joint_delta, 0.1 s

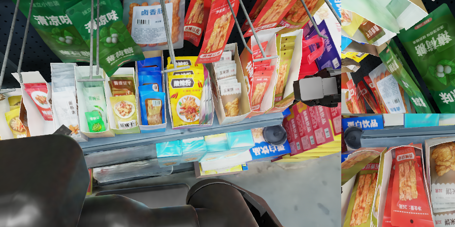R joints 45 -55 -62 -109 15 -14 83, 297 -571 202, 33 1 -94, 94 4 33, 40. L joints 59 23 4 -157 76 21 -2, 246 82 215, 76 -64 -10, -20 -38 90, 90. Camera 63 -156 753, 35 -4 -94, -10 -100 1

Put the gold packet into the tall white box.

R503498495502495499512500 L498496490499503500505501
